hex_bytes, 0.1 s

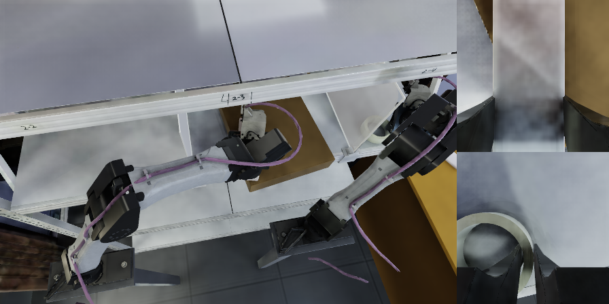R 552 780 484, 5 75 66, 100 2 -10, 13. L 58 709 344, 7 71 70, 100 -2 -8, 62. Camera 808, 0 90 44, 100 0 0

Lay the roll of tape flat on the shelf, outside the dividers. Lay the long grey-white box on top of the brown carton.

800800800800800800FFF8078438417F28097FDBF8
